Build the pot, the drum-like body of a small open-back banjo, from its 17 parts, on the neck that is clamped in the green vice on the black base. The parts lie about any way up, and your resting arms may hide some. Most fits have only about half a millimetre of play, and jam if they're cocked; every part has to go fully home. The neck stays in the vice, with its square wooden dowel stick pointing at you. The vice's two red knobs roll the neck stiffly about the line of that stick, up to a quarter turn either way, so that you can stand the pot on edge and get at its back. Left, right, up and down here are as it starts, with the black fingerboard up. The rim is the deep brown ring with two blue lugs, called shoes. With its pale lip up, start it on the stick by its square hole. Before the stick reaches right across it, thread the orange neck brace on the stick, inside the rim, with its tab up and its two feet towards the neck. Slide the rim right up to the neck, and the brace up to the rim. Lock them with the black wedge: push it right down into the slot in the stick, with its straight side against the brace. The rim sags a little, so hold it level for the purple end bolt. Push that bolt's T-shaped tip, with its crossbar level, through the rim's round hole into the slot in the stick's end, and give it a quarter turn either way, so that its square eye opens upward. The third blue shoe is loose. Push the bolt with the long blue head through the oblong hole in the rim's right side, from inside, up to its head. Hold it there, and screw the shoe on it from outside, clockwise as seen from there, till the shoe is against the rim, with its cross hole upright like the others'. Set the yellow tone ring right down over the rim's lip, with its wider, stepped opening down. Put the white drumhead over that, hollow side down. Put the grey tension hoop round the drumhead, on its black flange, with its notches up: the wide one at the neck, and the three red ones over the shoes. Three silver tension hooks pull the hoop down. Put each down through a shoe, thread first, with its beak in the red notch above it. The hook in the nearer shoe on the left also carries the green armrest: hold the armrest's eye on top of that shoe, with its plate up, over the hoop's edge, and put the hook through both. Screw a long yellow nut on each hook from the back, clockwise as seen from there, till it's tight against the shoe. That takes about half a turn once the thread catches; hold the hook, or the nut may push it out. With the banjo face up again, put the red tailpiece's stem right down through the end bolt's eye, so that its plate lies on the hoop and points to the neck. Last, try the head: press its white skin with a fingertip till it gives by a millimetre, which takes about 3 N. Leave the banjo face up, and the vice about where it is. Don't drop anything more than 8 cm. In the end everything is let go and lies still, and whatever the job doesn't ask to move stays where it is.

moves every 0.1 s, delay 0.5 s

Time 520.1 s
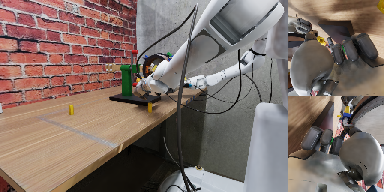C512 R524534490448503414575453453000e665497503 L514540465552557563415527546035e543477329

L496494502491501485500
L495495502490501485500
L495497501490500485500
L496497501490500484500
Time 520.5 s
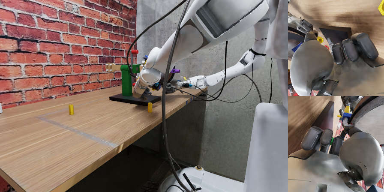C512 R524534490448503414575453453000e665497503 L513539464566552554426553541035e538474332

L495499500490500484500
L495498501490500485500
L495498501489500484500
L496498501489501484500
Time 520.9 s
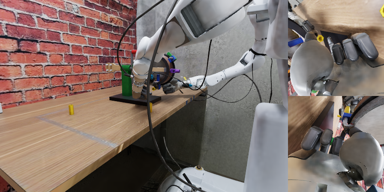C512 R524534490448503414575453453000e665497503 L513538465578542546441574532035e533473338

L495499501490500484500
L495499500490500484500
L495500499489500484500
L495500500489500485500
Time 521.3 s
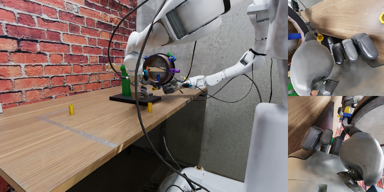C512 R524534490448503414575453453000e665497503 L513538465587529540461590521035e527473347

L496500501489500485500
L497501502489500484500
L497501503489500484500
L497501502488500484500
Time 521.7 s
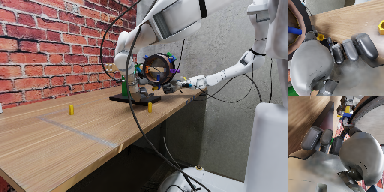C512 R524534490448503414575453453000e665497503 L513537465593512536484598508035e520472360

L496502500492500491500
L495503499497499499500
L496502498
L499500498
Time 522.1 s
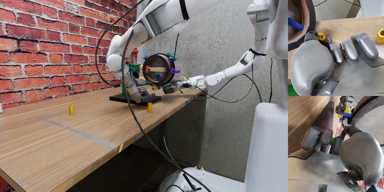C512 R524534490448503414575453453000e665497503 L513536466594495534508600494035e516469375

hold
L499501498
L499501498
L499501498
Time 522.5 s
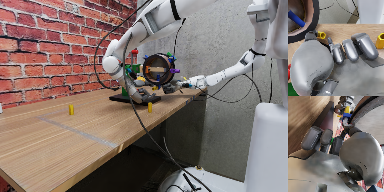C512 R524534490448503414575453453000e665497503 L512537467593488534518597485035e515466386

L500500501504500498496
L501499503508501497500
L502500503506500497490
L502501502502499499492
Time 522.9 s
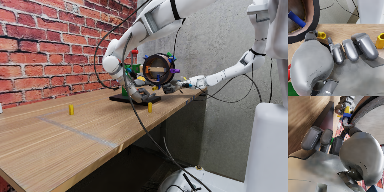C512 R524534490449503414575453453000e665497503 L512536467593488534518597486035e515466386

L501501502
L502500503e497493503
Le497493503
L500500500500500500500
L500500500
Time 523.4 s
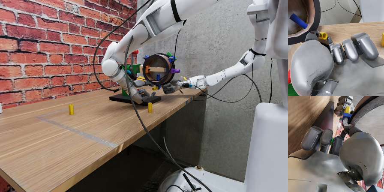C512 R524534490449503414575453453000e665497503 L513536468593484533520598493025e516467386

hold
hold
L500500500500500500476
L500500500500500500476
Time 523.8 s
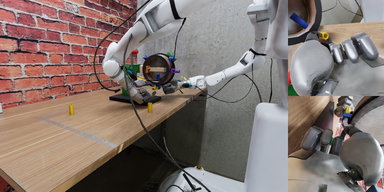C512 R524534490449503414575453453000e665497503 L513536469593483533520598493025e515466387

L500501499500500500487
L500501499500500500487
L500500499500500500487
hold
hold
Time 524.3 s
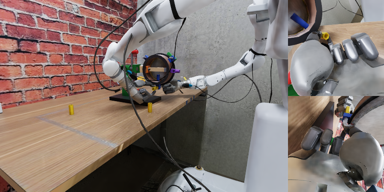C512 R524534490449503414575453453000e665497503 L513536470593483533520598493017e515466387

hold
hold
L500501500
L500500500
hold
hold
hold
L500500501
L501500501
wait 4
L500500501502500502490
L500500501503500504490
L501499501504500507490
L501499500505500509490
L502499500507500510490
L502499500507500511490
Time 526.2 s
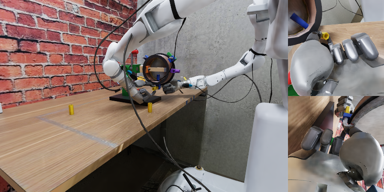C512 R524534490449503414575453453000e665497503 L513536470593484533520598494017e515466385

L502499500508500512490
L502499500508500512490
L502499500509500512490
L502499500509500513490
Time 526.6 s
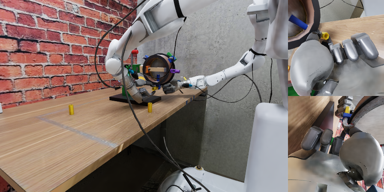C512 R524534490448503414575453453000e665497503 L513536470594491533509600499017e515467378

L502499500508499513490
L502499500508499513490
L502499500509500513490
L502500500509500513490
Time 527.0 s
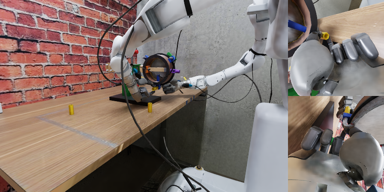C512 R524534490448503414575453453000e665497503 L514536470594504533492599510017e517468366

L502500500508500513490
L502500500508500513490
L502500500508500513490
L502500500508500513490
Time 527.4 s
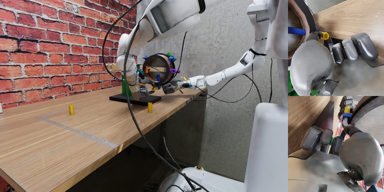C512 R524534490448503414575453453000e665497503 L514536470592518536473594521017e520469356

L502500500508500513490
L502500499508499513490
L502500499508499513490
L502500500508500513490
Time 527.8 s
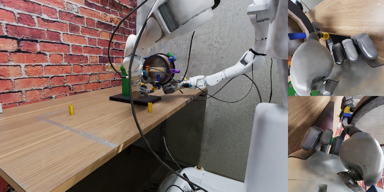C512 R524534490448503414575453453000e665497503 L514536470587530539456584531016e524470347

L502501501508500513490
L502501501508500513490
L502501500508500513490
L503501499509500513490
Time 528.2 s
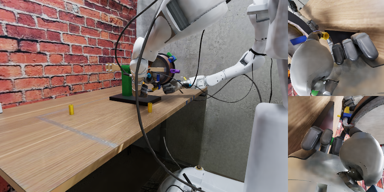C512 R524534490448503414575453453000e665497503 L514536470578543545439569540016e528470340

L504501497509500512490
L504503497508500512490
L504504499507499513490
L504505501507499513490
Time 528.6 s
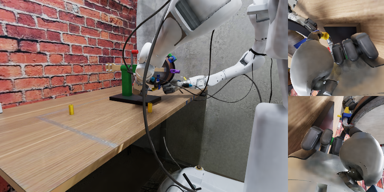C512 R524534490448503414575453453000e665497503 L514536470570551550429553546016e531470336

L504505500507500512490
L504505500507500512490
L504505500507500512490
L504505500508500512490
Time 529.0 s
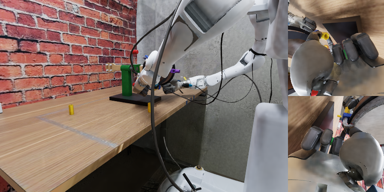C512 R524534490448503414575453453000e665497503 L514536470559557557420533551016e535472334

L504504499508500512490
L505504498507500512490
L505504498506500510490
L504504499506500508490
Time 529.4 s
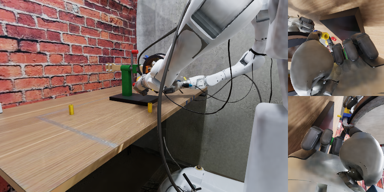C512 R524534490448503414575453453000e665497503 L514536470547561564415511552016e538475333

L503506500504500506490
L503507501502500505490
L504506500
L505505500
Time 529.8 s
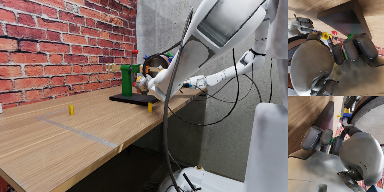C512 R524534490448503414575453453000e665497503 L515536470536561571415489552016e540479334

L505505500
L504505499
L504505499
L504505499
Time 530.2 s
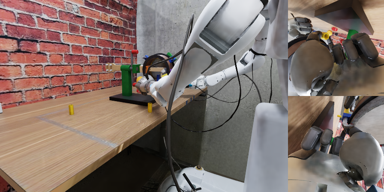C512 R524534490448503414575453453000e665497503 L515537470530559575416479550016e541481336

L504505499
L504505499
L504505500
L504505500
L504504499499501499514
L504503498499501499509
L503504497499501500512
L501503496500501500506
L499503493500501500508
L495503490499500500505
L494503490495500493509
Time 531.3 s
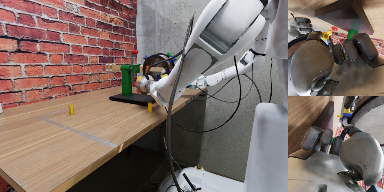C512 R524534490449503414575453453000e665497503 L515537470530559575416479550021e541481336

L495503491491501487507
L497499495494501492500
L496496498494501492500
L497499497491501486500
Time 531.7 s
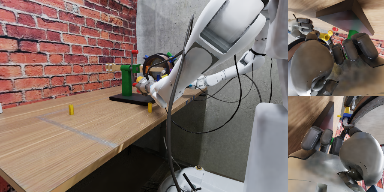C512 R524534490449503414575453453000e665497503 L515537469531559575417479551028e541481335

L495498497490501485500
L495496499490501485500
L497497500490501485500
L497496501490501485500
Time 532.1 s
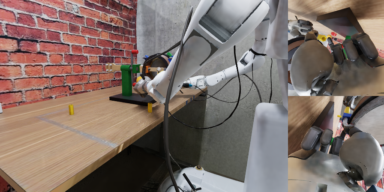C512 R524534490449503414575453453000e665497503 L514538465540561569415496553035e539476332

L497497501490501485500
L496496501490501485500
L496497501490501485500
L496496502490501485500
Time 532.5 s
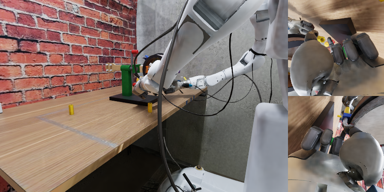C512 R524534490449503414575453453000e665497503 L513539464555559560418524552035e537471331

L496496503490501484500
L494497502490500485500
L493497502490500485500e490504517
L494497502490501485500e490505520
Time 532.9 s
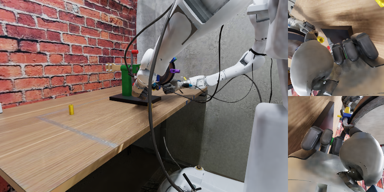C512 R524534490449503414575453453000e665497503 L514539464569552550428550548035e533468333

L494497503490500484500
L493497502490500484500
L494498502490500484500
L495500501490500485500
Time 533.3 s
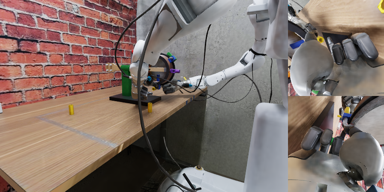C512 R524534490449503414575453453000e665497503 L514538464581541542443572539035e529468338

L496500501490501485500
L496500501489501484500
L495500501489500484500
L494500501489500484500
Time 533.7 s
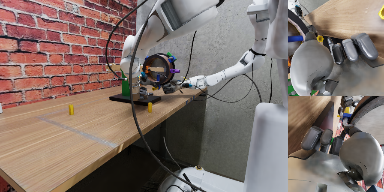C512 R524534490449503414575453453000e665497503 L513537464590526536463589528035e524470347

L495501502489500484500
L496501503489500485500
L497502503488501485500
L497502503488501484500
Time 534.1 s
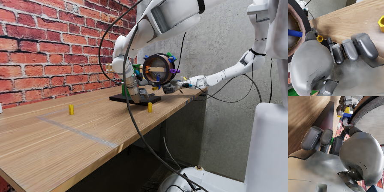C512 R524534490449503414575453453000e665497503 L513537465594508532486598515035e519469359

L496502502493500491500
L494503499497499499500
L495501498
L498500499
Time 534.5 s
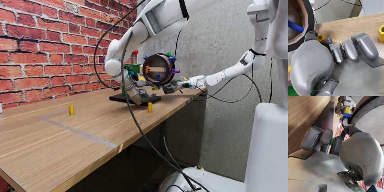C512 R524534490449503414575453453000e665497503 L513537465594490531510599501035e516468374

L498500499
L498500499
L498500499
L498500499
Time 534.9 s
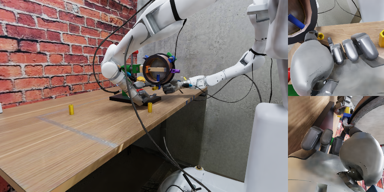C512 R524534490449503414575453453000e665497503 L513537466593482532521597493035e516467387

L497499501500500501494
L497498504500499501494
L496497505
L497496506500499501500
L499497505500500501494
L500499504500500501494e496492502
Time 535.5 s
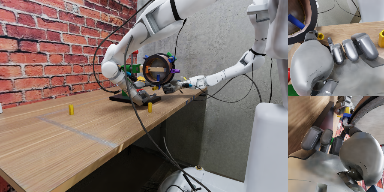C512 R524534490449503414575453453000e665497503 L513537466593482532521597493034e516467386

L500499504e496492503
L499501500
hold
hold
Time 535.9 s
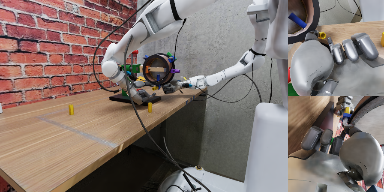C512 R524534490449503414575453453000e665497503 L513537468593483533520598493030e516466387

hold
hold
L499500500499500501476
L499500500499500501476
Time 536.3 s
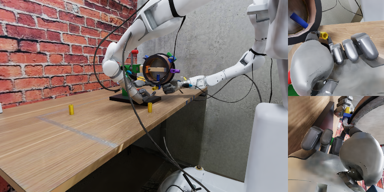C512 R524534490448503414575453453000e665497503 L513536470593483533520598493025e515465387

L499500500500500500487
L499500500500500500487
L499501499500500500487
L499500500
hold
